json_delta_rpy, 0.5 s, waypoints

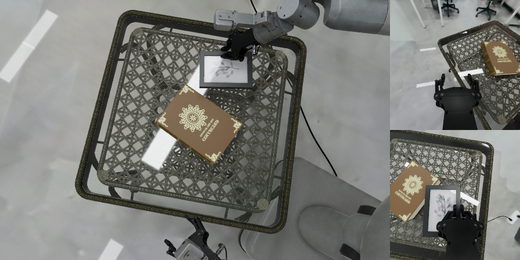R 609 -257 105, 50 28 -82, 50 -87 0, 14. L 464 237 142, 80 -12 -59, -15 -99 0, 69. Camera 481 136 937, 10 -17 -98, -86 -51 0

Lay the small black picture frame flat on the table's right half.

{"right": {"position": {"x": 3.0, "y": -38.8, "z": -41.7}, "rotation": {"roll": 0.1, "pitch": 0.0, "yaw": 0.1}, "grip": 0.00}}
